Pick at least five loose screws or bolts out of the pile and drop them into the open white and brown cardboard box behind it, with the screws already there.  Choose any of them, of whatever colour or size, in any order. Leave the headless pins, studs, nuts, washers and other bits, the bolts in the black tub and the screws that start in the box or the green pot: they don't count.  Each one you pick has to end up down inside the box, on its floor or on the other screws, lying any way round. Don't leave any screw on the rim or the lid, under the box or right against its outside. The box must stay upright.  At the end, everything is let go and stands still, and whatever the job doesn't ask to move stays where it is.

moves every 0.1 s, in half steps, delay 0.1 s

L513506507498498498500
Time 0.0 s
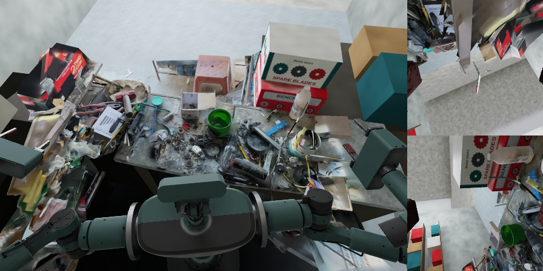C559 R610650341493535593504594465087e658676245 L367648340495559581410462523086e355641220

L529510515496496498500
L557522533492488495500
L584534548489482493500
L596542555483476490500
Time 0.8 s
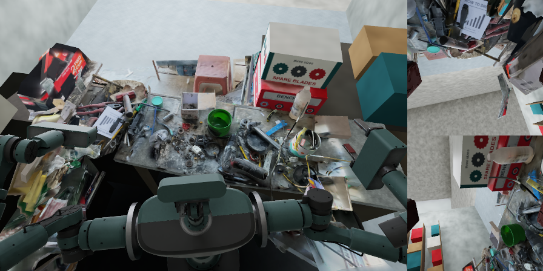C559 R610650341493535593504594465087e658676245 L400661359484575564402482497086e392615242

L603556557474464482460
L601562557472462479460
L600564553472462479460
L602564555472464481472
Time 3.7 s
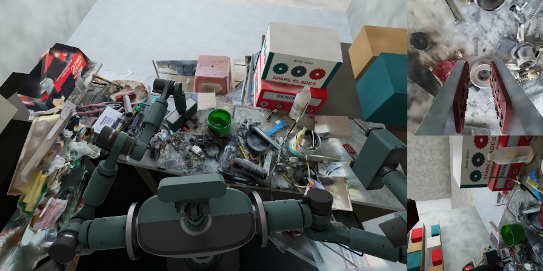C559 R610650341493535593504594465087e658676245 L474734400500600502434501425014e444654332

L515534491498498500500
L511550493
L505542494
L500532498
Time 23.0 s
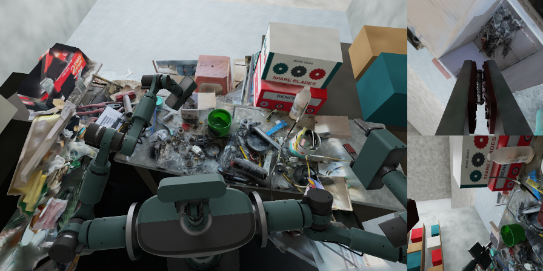C559 R610650341493535593504594465087e658676245 L480723435522588542435546439004e437650335

L506560519
L501542508
L500520500
hold
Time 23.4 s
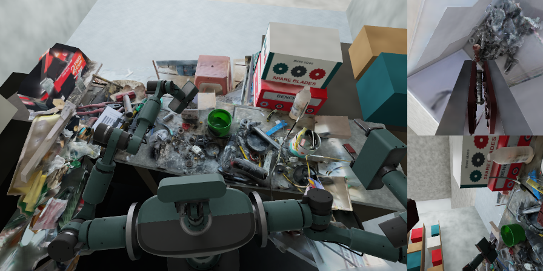C559 R610650341493535593504594465087e658676245 L481732437522588542435545439004e437658339

hold
hold
L500500500500500500514
L500500500500500500514
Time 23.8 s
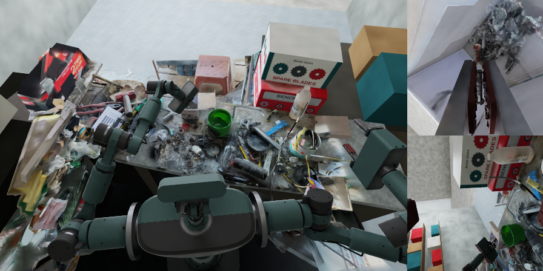C559 R610650341493535593504594465087e658676245 L481732437522588542435545439010e437658339

L498482498500500500507
L498464496
L492432473498498504500
L484408450495496508500
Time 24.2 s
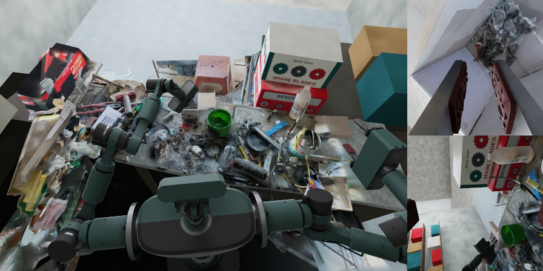C559 R610650341493535593504594465087e658676245 L480726434521589540435543438017e438653335

L475416417490492517492
L471438393486488525492
L471470379483486531500
L467490375483484533500
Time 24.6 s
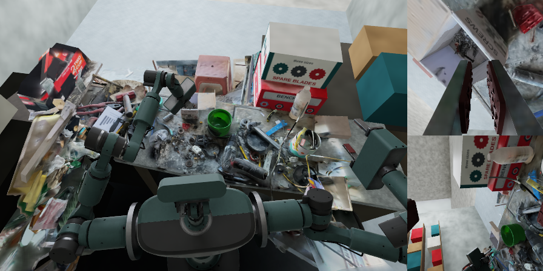C559 R610650341493535593504594465087e658676245 L475711413503595532435526429009e444642322

L467524375481484532500
L470548383483486529500
L479572416490492521500
L485596444493494513500
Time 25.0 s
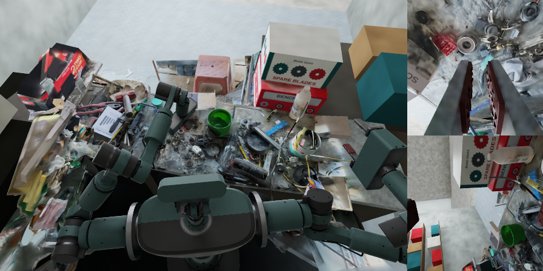C559 R610650341493535593504594465087e658676245 L470722388481596520439504421009e453641309

L494572473497498506500
L499546492
L498522498
L498506498e491494507
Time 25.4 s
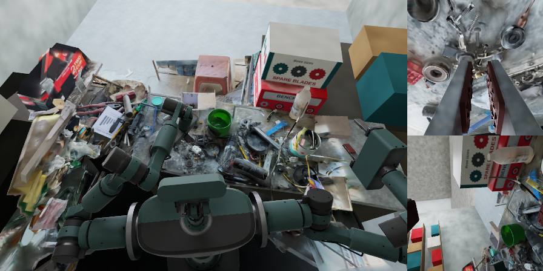C559 R610650341493535593504594465087e658676245 L468733385478596518440501420009e457644307

Le491494507
hold
hold
hold
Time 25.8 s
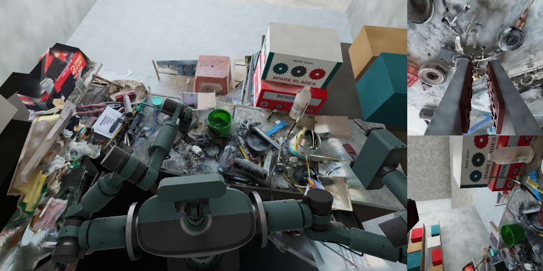C559 R610650341493535593504594465087e658676245 L468734384478596517440501420009e457644307

L502514504504500504500
L503526508505502508500
L502532504503502506500
L500532500
L500518500e493498509
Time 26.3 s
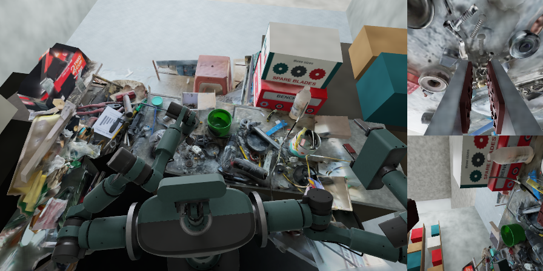C559 R610650341493535593504594465087e658676245 L468739386475594521439501421009e458646307

L500506498e489494509
hold
hold
hold
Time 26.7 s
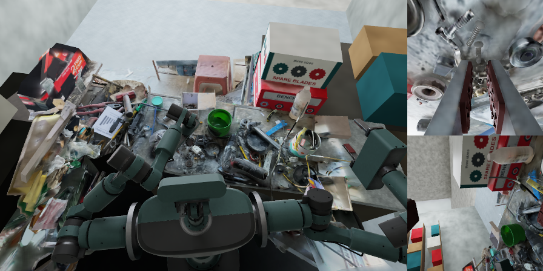C559 R610650341493535593504594465087e658676245 L468741385474594520439500421009e458647308

L500510502
L500520500
L500518500
L500514500
L500508498500500500491e487492511
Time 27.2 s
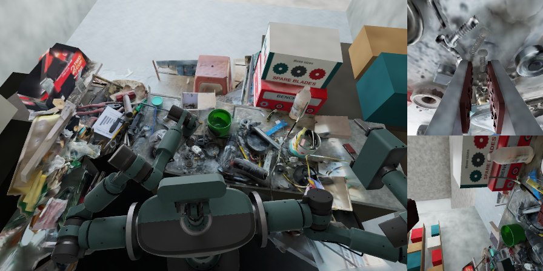C559 R610650341493535593504594465087e658676245 L469744386475595521439501421009e458647309

L500502500500500500491e485488513
hold
hold
hold
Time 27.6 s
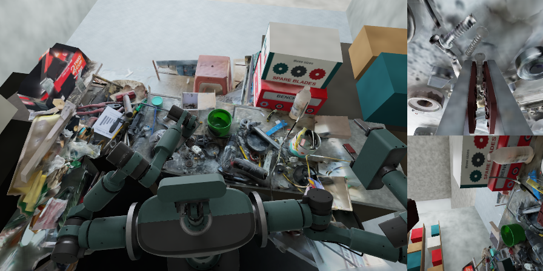C559 R610650341493535593504594465087e658676245 L468744386474594521439501421004e456646310

hold
L500482500
L500466500
L501428508502502496497
L504398518505502492497
L510390543510502481497
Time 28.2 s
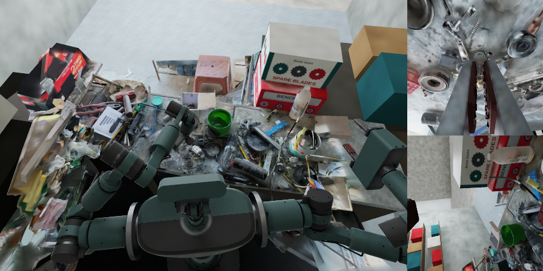C559 R610650341493535593504594465087e658676245 L469731387477595521439503421004e452641310

L518392564513504471497
L524416592515506465497
L528446613517506463497
L529482621515504463497
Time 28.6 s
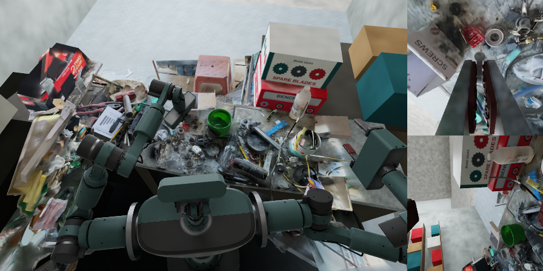C559 R610650341493535593504594465087e658676245 L474712406502594533439527426004e441636317

L531504623515506465497
L530538613512504473497
L527568605508502481497
L520586570501502490497
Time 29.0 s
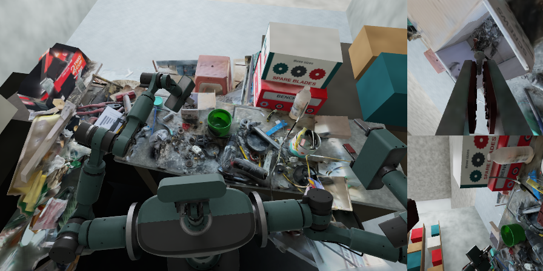C559 R610650341493535593504594465087e658676245 L480718431522588542444547431004e434645332

L513590539
L507566517
L501546506
L500520502
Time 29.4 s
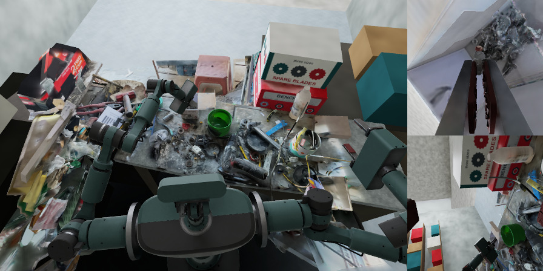C559 R610650341493535593504594465087e658676245 L482732436523588541445546431004e434657340

L500506500
hold
hold
L500500500500500500514
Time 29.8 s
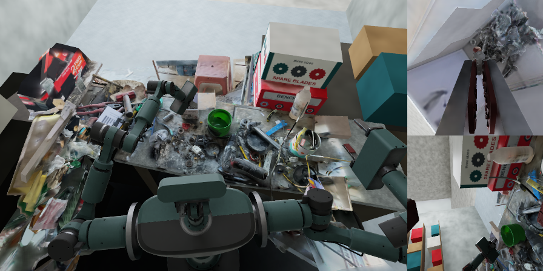C559 R610650341493535593504594465087e658676245 L482733437523588541445547431004e434657341

L500498500500500500511
L500480498
L498462496
L489420483
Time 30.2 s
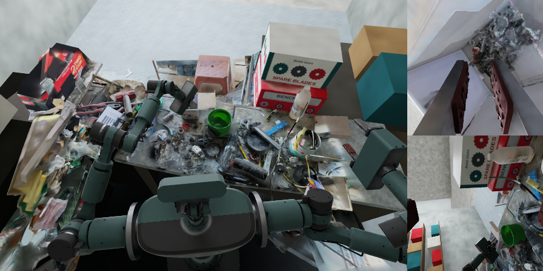C559 R610650341493535593504594465087e658676245 L482730436523588541444546431015e434653338

L481388468
L469390447502500500540
L460404428502500500540
L467436441502500500540
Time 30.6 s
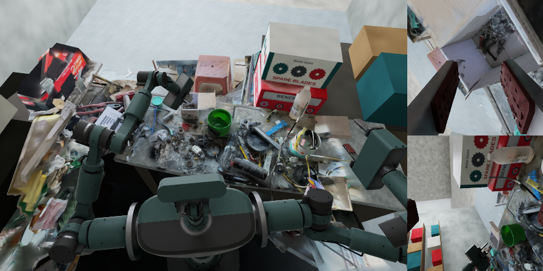C559 R610650341493535593504594465087e658676245 L475709424523589540445546430047e431639330

L474472458502500500538
L488486479502500500521
L499494494500498500505
hold
